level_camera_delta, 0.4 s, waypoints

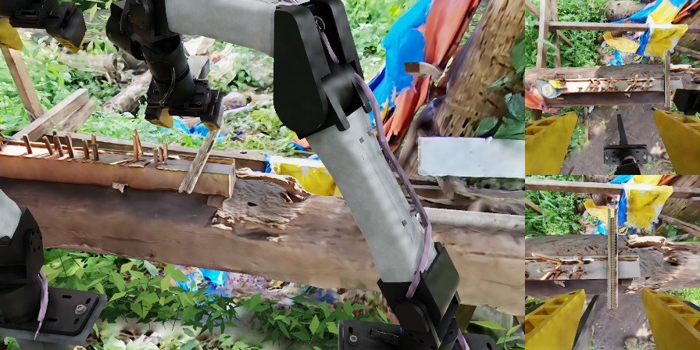R -130 345 664, 7 90 44, 99 -1 -14, 69. L -352 205 670, 6 89 46, 99 1 -14, 94. Camera 516, 0 57 82, 100 0 0

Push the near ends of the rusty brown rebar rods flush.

R499500500499500500501 L500500500
